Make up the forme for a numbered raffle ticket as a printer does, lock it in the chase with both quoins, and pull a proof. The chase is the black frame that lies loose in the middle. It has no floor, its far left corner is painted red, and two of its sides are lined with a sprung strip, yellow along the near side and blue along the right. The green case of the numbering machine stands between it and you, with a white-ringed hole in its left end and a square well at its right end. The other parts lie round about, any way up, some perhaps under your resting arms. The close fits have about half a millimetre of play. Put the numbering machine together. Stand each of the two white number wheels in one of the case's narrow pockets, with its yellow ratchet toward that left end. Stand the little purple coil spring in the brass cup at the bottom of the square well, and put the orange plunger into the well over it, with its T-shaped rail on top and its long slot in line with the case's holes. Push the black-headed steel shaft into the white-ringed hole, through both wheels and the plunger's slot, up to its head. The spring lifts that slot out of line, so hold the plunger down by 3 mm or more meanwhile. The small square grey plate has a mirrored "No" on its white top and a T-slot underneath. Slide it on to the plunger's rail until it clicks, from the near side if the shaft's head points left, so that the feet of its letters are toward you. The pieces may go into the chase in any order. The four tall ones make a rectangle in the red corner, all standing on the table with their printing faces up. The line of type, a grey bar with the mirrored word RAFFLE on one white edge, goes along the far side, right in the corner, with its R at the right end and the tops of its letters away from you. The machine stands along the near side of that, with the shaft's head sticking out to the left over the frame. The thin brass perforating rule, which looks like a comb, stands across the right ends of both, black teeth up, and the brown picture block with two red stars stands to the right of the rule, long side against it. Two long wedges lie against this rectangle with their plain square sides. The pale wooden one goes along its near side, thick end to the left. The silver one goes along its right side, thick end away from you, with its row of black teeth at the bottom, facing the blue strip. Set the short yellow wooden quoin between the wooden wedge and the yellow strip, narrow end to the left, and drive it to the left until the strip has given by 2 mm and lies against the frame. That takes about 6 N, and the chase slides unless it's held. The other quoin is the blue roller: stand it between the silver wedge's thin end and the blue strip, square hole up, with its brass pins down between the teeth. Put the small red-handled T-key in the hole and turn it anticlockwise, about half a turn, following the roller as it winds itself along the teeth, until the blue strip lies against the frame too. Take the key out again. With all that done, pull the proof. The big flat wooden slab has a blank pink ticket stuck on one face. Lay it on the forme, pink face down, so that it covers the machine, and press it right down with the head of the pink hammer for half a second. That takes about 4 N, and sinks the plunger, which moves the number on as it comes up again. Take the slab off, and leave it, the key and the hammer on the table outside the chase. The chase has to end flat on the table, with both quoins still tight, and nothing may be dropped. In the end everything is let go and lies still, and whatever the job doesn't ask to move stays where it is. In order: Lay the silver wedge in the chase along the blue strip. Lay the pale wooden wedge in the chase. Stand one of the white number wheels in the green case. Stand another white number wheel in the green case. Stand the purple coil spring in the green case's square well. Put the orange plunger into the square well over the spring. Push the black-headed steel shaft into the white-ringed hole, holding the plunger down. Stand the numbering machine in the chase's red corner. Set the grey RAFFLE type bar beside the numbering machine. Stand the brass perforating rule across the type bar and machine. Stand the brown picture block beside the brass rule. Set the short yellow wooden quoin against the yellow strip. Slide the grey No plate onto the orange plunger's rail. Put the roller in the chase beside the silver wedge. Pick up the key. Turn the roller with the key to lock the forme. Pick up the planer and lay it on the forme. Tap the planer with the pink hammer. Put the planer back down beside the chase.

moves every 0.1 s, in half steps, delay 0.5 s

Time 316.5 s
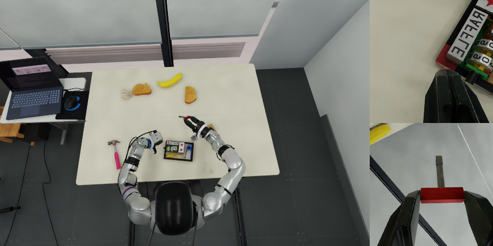C570 R504726342429513570438440449044e554698276 L469764320560574529544500410000e433721263

R542518507474532526490
R540524501472530526490
R538524499472530526490
R538528495472528524490
